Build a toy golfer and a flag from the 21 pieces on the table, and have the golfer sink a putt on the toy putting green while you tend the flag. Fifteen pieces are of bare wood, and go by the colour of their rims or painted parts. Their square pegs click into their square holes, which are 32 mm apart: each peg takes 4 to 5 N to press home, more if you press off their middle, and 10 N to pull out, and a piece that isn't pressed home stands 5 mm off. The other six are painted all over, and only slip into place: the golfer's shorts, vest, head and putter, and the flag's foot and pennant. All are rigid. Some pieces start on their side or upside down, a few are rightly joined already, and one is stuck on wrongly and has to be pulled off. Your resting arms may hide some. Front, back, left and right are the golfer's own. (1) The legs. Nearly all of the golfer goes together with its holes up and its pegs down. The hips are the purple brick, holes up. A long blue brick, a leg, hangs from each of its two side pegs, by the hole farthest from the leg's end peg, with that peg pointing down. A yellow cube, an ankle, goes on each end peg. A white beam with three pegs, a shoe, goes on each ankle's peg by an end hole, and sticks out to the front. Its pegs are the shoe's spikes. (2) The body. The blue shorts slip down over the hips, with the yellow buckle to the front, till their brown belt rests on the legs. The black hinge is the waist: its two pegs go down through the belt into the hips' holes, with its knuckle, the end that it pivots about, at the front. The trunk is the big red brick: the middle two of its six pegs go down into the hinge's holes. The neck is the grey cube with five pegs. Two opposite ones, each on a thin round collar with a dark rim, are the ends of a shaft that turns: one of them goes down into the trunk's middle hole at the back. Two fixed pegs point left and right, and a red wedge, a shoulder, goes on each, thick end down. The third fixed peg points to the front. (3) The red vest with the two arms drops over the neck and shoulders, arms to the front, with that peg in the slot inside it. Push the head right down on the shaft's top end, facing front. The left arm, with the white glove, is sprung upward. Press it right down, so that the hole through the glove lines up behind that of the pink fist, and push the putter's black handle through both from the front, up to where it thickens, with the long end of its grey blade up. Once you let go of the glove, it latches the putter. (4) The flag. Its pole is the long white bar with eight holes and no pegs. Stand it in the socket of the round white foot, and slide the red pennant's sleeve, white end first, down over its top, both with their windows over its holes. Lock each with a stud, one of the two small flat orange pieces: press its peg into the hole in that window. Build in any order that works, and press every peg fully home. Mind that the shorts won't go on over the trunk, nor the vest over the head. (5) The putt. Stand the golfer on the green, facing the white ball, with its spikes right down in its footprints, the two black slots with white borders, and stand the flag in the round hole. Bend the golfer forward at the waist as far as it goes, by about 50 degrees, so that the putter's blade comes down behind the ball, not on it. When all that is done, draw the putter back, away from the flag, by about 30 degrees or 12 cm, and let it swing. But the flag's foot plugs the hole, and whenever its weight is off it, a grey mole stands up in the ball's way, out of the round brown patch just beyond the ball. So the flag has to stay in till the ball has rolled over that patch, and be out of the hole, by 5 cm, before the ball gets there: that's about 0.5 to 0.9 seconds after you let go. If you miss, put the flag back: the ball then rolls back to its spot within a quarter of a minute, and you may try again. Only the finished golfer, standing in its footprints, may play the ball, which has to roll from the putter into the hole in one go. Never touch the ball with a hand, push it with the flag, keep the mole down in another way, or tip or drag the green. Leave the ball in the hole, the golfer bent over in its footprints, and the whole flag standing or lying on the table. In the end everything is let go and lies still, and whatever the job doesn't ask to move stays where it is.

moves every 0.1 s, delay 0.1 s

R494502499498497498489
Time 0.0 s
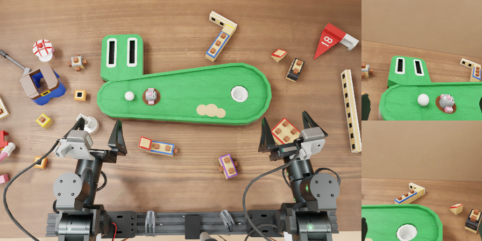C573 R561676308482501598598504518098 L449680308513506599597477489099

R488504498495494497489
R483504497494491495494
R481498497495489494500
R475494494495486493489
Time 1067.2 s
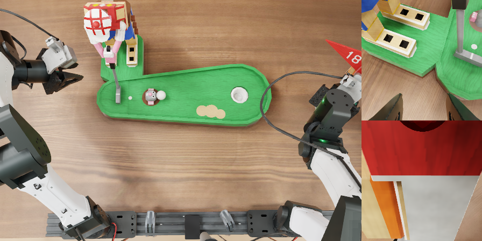C573 R605688333560533573578495438016 L429694345564569535545504411040

R473432511519505498490 L513494482502491491500
R470433510518506499490 L514498478501490490500
R474440506517506500490 L513501479499491490500
R473445505516507501490 L514502480499491490500
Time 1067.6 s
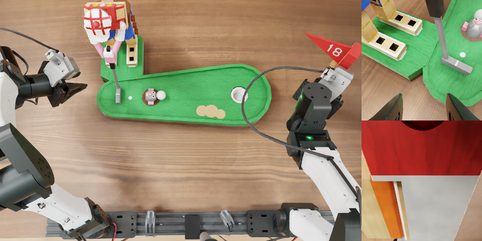C573 R594683335559531574579494439016 L433693339564564542552504415040

R470449506514507501490 L515504481500491489500
R472450507514507501490 L515504482500492489500
R472453507515508502490 L516502491499492488500
R470459506514508502490 L518502500499493487500
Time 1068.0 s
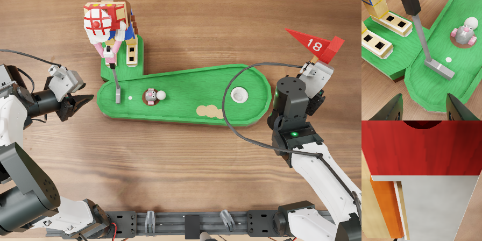C573 R581678337560530574579492440016 L437695332564557551560502420040

R471461506514507503490 L518502502498494488500
R470463506515507504490 L519505507496494486500
R467465506515507504490 L520506512496495484500
R468467507515507504490 L519507512494495484500
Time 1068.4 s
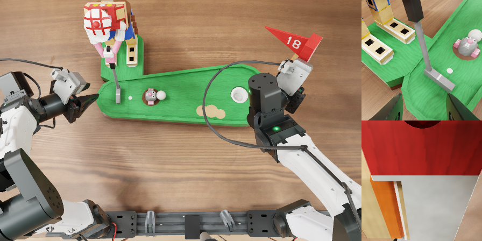C573 R569678337560530574579490440016 L440696335565550557566500425040

R467470507515507505490 L520507512493496483500
R466471506515508505490 L520507513493496483500
R468471506515507506490 L519507511492497484500
R471472507517507507490 L519510508491498486500
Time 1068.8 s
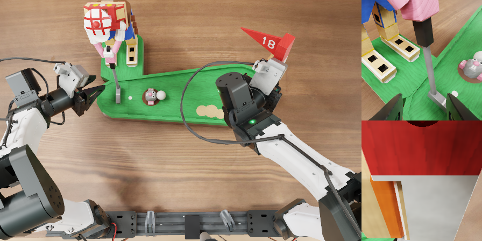C573 R558681338561530574579486441016 L444695340567542561569495427040

R476472507517507507490 L517512508491499489500
R478473506516506506490 L516514507492499491500
R481472506516506506490 L514514506493499493500
R488469506516505506490 L510513503493500495500
